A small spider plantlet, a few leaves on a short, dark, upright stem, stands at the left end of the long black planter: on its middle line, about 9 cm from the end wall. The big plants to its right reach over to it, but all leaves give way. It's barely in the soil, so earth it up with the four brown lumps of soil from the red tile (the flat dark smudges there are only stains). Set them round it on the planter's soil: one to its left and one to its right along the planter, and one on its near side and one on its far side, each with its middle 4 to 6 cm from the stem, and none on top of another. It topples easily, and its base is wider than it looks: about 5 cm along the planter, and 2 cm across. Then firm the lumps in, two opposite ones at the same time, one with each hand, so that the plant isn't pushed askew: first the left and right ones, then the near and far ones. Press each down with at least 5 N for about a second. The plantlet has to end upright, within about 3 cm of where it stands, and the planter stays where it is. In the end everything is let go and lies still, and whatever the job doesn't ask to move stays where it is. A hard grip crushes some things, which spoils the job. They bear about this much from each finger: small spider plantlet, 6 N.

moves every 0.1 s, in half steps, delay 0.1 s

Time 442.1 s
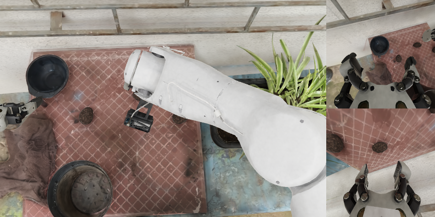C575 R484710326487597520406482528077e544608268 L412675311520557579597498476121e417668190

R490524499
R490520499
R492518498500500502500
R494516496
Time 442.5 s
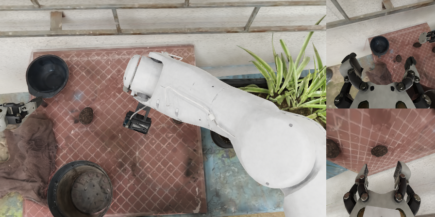C575 R483714326486597521406481528077e542611267 L412675311520557579597498476121e417668190

R494514498
R492514500502502502500
R492514498
R494510496
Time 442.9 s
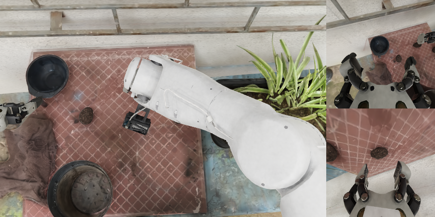C575 R483717326486597521407480529077e542613267 L412675311520557579597498476121e417668190

R494504498
R494502498
R494500496
R494500496
R494500498
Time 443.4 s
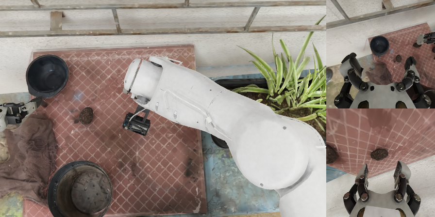C575 R483717326486597521407480529077e542614266 L412675311520557579597498476121e417668190

R496500500
hold
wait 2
R500516500
R500530502
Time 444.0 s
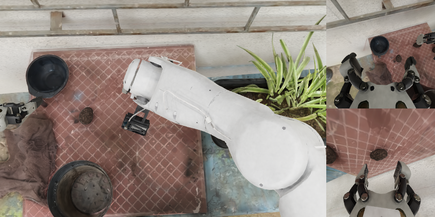C575 R482718326485596522407479529077e541615266 L412675311520557579597498476121e417668190

R504536500
R504534502
R502528502
R502522500
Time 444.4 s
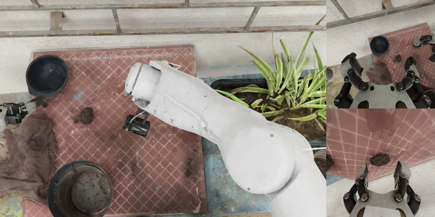C575 R482724327485597522407479529077e539620265 L412675311520557579597498476121e417668190

R502512500500500500461
R502504500500500500461
R502500502500500500474
R502500502500500500486
